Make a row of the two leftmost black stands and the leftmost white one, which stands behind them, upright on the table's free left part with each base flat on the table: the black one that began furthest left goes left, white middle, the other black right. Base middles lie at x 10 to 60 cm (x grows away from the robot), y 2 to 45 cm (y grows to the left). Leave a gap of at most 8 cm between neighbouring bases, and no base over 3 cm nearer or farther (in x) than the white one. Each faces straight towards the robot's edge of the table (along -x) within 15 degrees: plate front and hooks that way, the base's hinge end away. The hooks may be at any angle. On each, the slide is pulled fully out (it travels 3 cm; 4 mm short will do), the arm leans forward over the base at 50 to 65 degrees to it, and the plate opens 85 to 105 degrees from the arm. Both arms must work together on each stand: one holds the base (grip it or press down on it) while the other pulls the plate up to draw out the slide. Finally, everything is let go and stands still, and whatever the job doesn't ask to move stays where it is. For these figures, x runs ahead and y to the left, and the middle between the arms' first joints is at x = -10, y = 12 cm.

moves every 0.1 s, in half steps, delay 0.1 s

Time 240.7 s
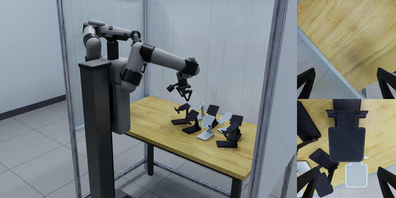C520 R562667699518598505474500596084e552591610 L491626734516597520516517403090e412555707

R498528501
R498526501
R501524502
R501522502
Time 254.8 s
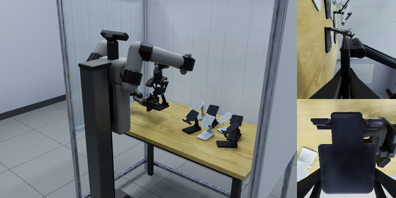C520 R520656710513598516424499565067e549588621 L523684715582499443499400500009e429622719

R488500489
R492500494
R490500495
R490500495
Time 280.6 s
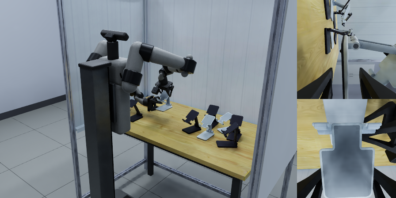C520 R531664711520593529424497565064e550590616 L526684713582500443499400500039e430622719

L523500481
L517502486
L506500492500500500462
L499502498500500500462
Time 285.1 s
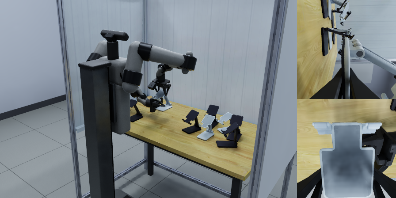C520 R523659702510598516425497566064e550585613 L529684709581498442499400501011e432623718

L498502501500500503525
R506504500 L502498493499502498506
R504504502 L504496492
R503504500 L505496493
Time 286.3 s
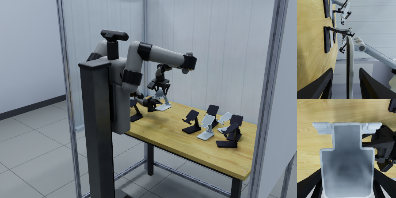C520 R522658701509598516424496565064e550585613 L524685713582498442498400501038e429623719

R492504491 L477498519
R488506486 L484498516
R483506483 L488498513
R478508477 L489498512
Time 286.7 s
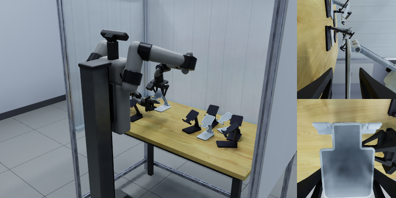C520 R520659699510598517424497565064e550585612 L521685716582499442499400501038e428622719

R479508478 L488498510
R480508480 L488498510
R486506486 L489498509
R484506487 L492498506
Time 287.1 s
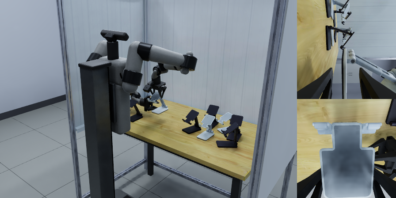C520 R516661695510598517424497565064e550585610 L519685717582499443499400501038e427621720

R481510484 L497498505
R475512482 L497498505
R475512482 L498498504
R477510485 L498498504
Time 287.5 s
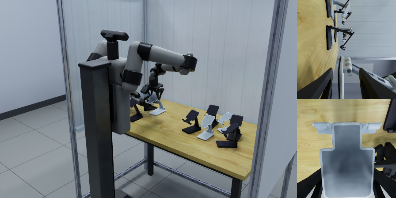C520 R512663693510598517424496565064e550585609 L519685717582499442499400501038e427621720

R476510484 L497498503
R477510483
R480508486e497488505
R479512494e496490514
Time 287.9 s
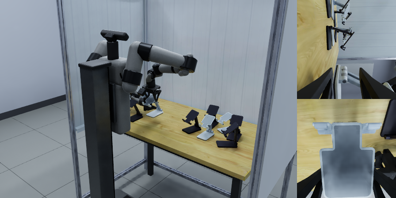C520 R507665689510598516424497565064e550586609 L518685718582499443499400500038e427621720

R477510504
R471508509
R473514502
R473516502
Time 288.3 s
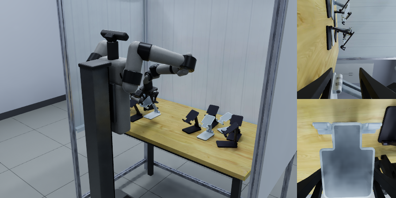C520 R503667689510598516424497565064e550586611 L518685718582499443499400500038e427621720

R473516502
R474516501e495502525
R480512501e495496522
R485512504
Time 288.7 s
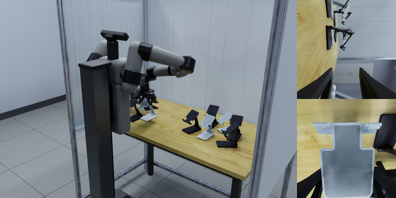C520 R498671688509598516424497565064e549589615 L518685718582499443499400500038e427621720

R489510509
R490514506
R490516503
R491514505
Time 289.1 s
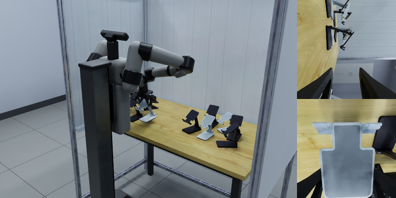C520 R496673689510598516424497565064e549589618 L518685718582499443499400500038e427621720

R490512503
R493510504
R493510504e496498514
R493512504e496496514
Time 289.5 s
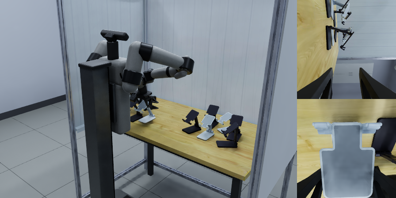C520 R495674690510598516424497565064e548591620 L518684718582499443499400500038e427621720

R493510504
R494506505
R495508504
R496510501
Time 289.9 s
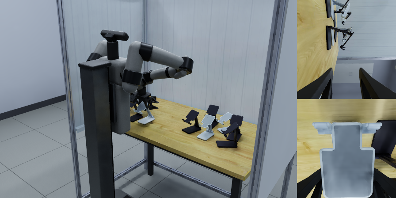C520 R493677690510598516424497565064e548591622 L518684718582499443499400500038e427621720

R497512500
R500510503
R498512501
R497512503
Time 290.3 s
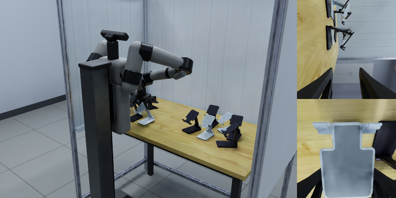C520 R494678690510598516424497565064e548592622 L518684718582499443499400500038e427621720

R497508503
R497504503
hold
hold
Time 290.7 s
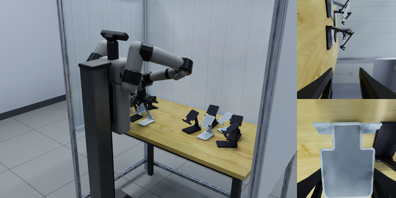C520 R493679690510598516424497565064e548593623 L518684718582499443499400500038e427621720

R500500503500500500521
R500500503500500500521
R500500500500500500516
hold
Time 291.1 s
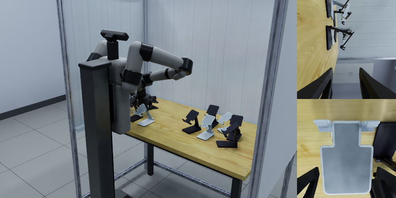C520 R493679690510598516424497565082e548593623 L518684718582499443499400500038e427621720

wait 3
R500488500
R499478498
R499470496
R497472497
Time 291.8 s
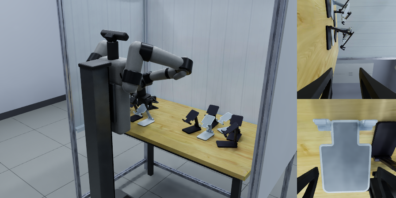C520 R493679691510598516424497565083e548593623 L518684718582499443499400500038e427621720

R500474494
R499470493
R500464494
R500466494
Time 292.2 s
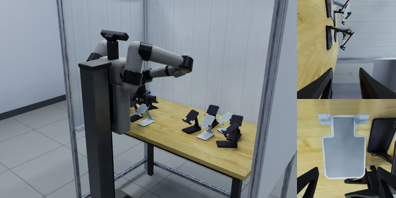C520 R493672691510598517425496566083e548589622 L518684718582499443499400500038e427621720

R499468493
R499468493e496466493
R499468493e495462494
R499466496
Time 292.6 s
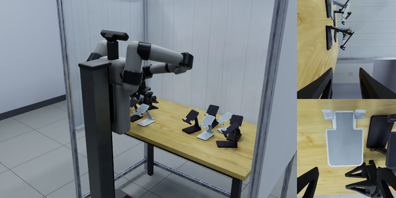C520 R493666691510598517425497566083e548585620 L518684718582499443499400500038e427621720

R495468494
R496468493
R498480494
R499492493e497484497
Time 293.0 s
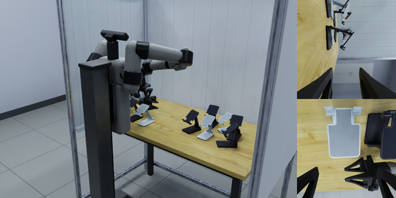C520 R492661690510598517425496566083e547581619 L518684718582499443499400500038e427621720

R500498494e496488498
R499498496
R495500494
R495500494
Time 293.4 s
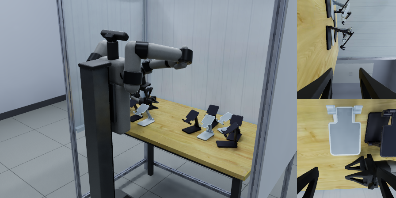C520 R493660690510598517425496566083e547579619 L518684718582499443499400500038e427621720

R498502494
hold
hold
hold
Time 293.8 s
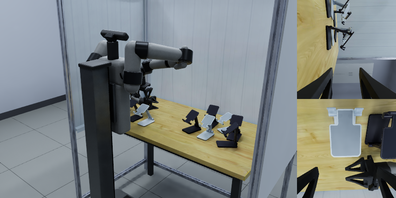C520 R492660690510598516424497565083e547579618 L518684718582499443499400500038e427621720

hold
R511500504501502502500e501500492
R542500509506506500500e505500472
R585502514513512497500e509498443
R634504515519518492500e507496418
R668508497518522490500e503494401
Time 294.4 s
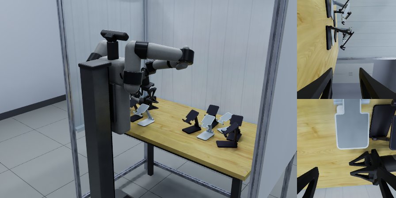C520 R502660691511597521426494567083e547578611 L518684718582499443499400500038e427621720

R688510472517522486500e494488390
R698512443511522483500e482484386
R692512414506522482500e474480391
R674508400502520480500e467478405
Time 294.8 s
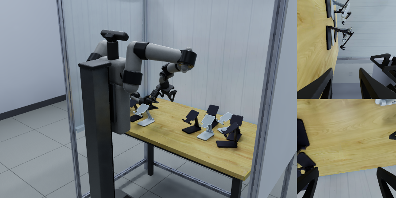C520 R536662684523593529435492575083e546576592 L518684718582499443499400500038e427621720

R644508394496516483500e465478422
R606504408494512487500e469480442
R566500439498508491500e479486466
R529498475e490494485
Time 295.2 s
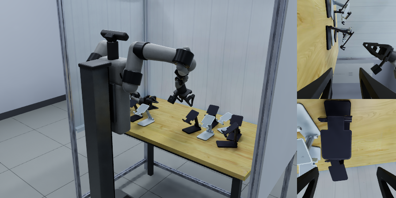C520 R561663666534591525442500581083e540572578 L518684718582499443499400500038e427621720

R512500492
R504502499
R504500502
R504500502
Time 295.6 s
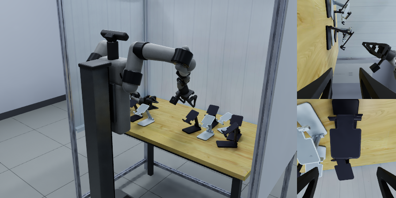C520 R563663664535590524443500582083e539571576 L518684718582499443499400500038e427621720

R506498500
R504498502
hold
hold
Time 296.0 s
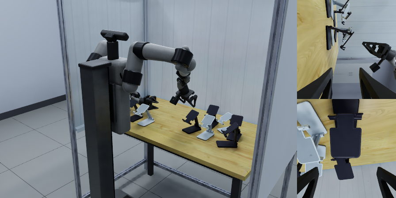C520 R563663664535590525443500582083e539571576 L518684718582499443499400500038e427621720

hold
R507510502
R510522505
R508524504
R504524507
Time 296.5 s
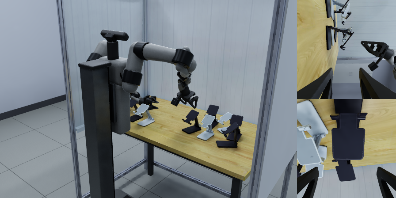C520 R565665664536590524443501582083e540572577 L518684718582499443499400500038e427621720

R508524509
R511528509
R509528511
R509526508
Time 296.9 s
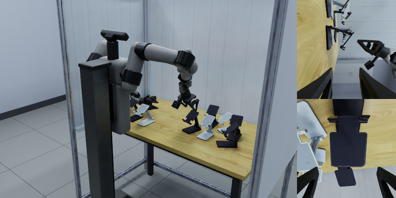C520 R567670665536590524443501582083e542575579 L518684718582499443499400500038e427621720

R506524508
R506520508
R506518510
R506516508
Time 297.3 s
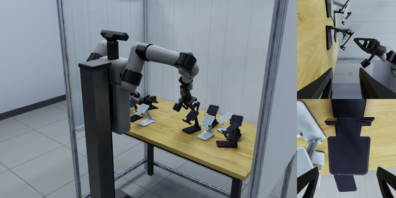C520 R568675666536590524443501582083e544578581 L518684718582499443499400500038e427621720

R506516508
R505514506
R504512507
R504510507
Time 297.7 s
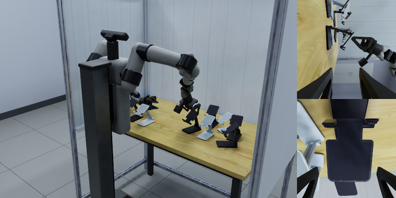C520 R570678667535590524443501582083e545580583 L518684718582499443499400500038e427621720

R504510507
R505510506
R504510505
R502508506
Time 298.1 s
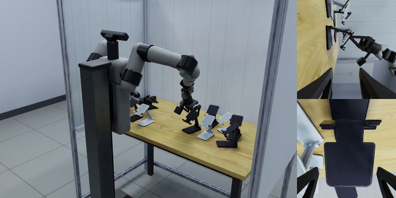C520 R570680667535590524443501582083e546581584 L518684718582499443499400500038e427621720

R502506506
R502506506
R504506505
R504508505
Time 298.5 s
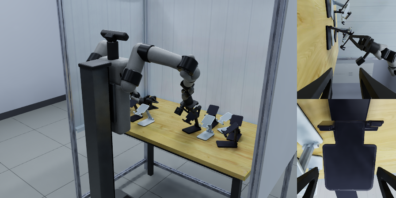C520 R571681668535590524443501582083e546582585 L518684718582499443499400500038e427621720

R504508507
R504510507
R502510506
R501506504
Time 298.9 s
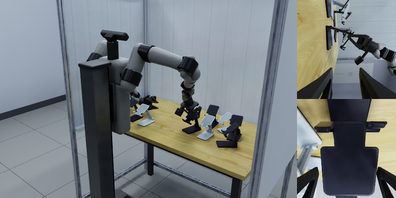C520 R572683668535590524443501582083e547583586 L518684718582499443499400500038e427621720

R501502504500500500469
R501500504500500500469
R500500503500500500480
R501500502500502500485
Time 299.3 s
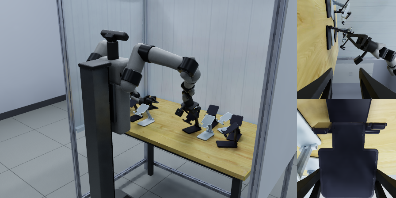C520 R572683669535590524443501582067e547584586 L518684718582499443499400500039e427621720

R500500503500502500485
R498500501500500500485
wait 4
R500490500 L509500492
R500482500 L520500486
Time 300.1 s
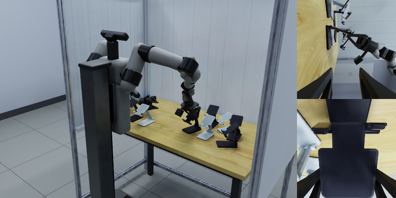C520 R572683669535590524442501582067e547584586 L518684718582499443499400500039e427621720

R500478497 L524500479
R498472501 L528500474
R498468504 L528498474
R495468507500498500490 L526500475
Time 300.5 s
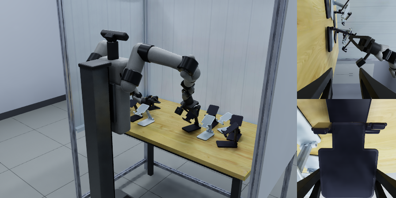C520 R571681669535591524443500582067e547583586 L522684715582499443499400500039e428621720

R494468508 L525502474
R497470505499496498490 L525502474
R491474511499494498490 L523502475
R486478514499494498490 L520502478
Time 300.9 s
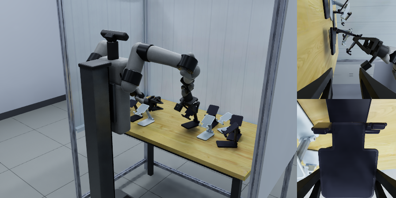C520 R570676671535591525441500581067e546581585 L526684712582499443499400500039e429622719

R480482520500492500490 L519502479
R480482522500492500490 L519502479
R478480524500492500490 L520502478
R477480525500492500490 L520502478
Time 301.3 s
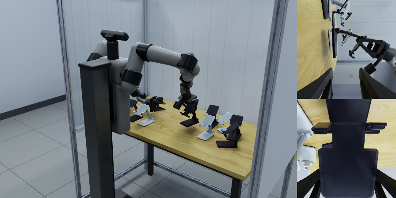C520 R568673673534590525438502578067e546580586 L530683709582499443499400500039e431623719

R480482522500492500490 L517502477
R480484522500492500490 L516502479
R478484521500492500490 L519502479
R477482522500490500490 L520502478
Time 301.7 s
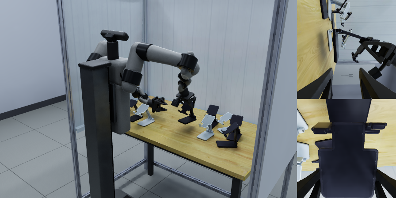C520 R565671677533590527435502576067e546579587 L533683707582499443499400500039e432624718

R477482522500490500490 L520502478
R480482522500492500490 L519502479
R480484520500494500490 L517502480
R481486518500494500490 L514502483
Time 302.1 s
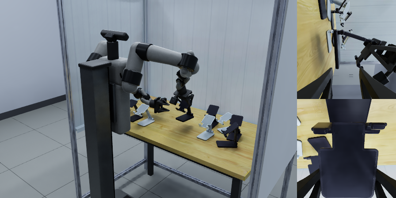C520 R561668681532590528431502573067e547579589 L536683704582499442499400500039e434625717

R485488513 L511502485
R488488513500494500490 L510504487
R488488513499494498490 L510504487
R486488514 L510502487
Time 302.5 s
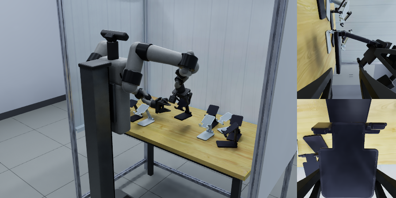C520 R559666683531590529429502570067e547579590 L539683702582499442499400500039e435626717

R486490512500496500490 L507502489
R488490510500494500490 L507504489
R489488512 L508502488
R489490512 L508502488
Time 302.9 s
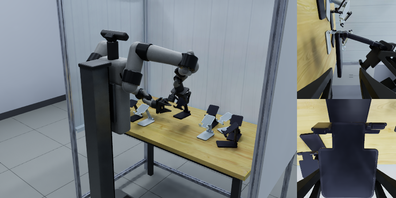C520 R557665685531590530427502569067e548580592 L540683701582499442499400500039e436626717

R489490509500496500490 L506504492
R491492508 L505504490
R489490509500496500490 L507504489
R491490508 L505504493
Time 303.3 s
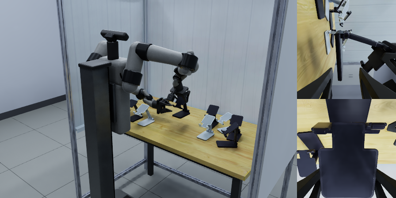C520 R556665686530590530426502568067e548580592 L541683700582499442499400500039e437626716

R491492508500496500490 L504502492
R491492508 L503504495
R489490509500496500490 L502504496
R491490508 L500504494
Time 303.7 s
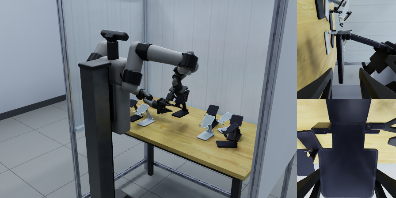C520 R554664688530590531425502567067e548580593 L541683700582499442499400500039e437626716

R489490509500494500490 L500504494
R492492506 L502504496
R494494505
R497494503
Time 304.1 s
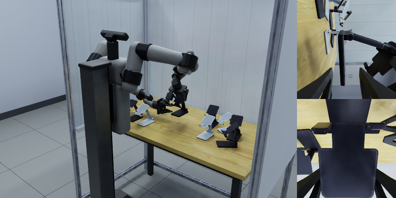C520 R553663689529591531424502565067e548580594 L541683699582499442499400500039e437627716

R498496501
R498496501
R498496501
R498496501
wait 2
